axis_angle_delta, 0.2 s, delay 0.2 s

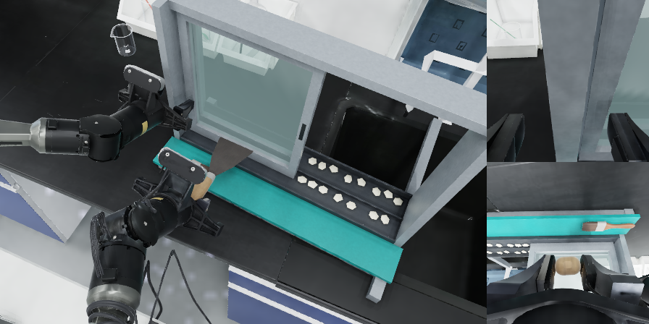R 242 -255 181, 67 -6 -74, 11 99 2, 26. L 440 -106 169, 91 -9 -41, -10 -100 0, 55. Camera -34 -440 817, 51 18 -84, 39 -92 4

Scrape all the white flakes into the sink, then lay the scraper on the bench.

right position: 0.2 -3.3 -0.6; rotation: -0.02 0.99 -0.15 1.7; gripper: 0.0
left position: 0.0 0.0 0.0; gripper: 0.0
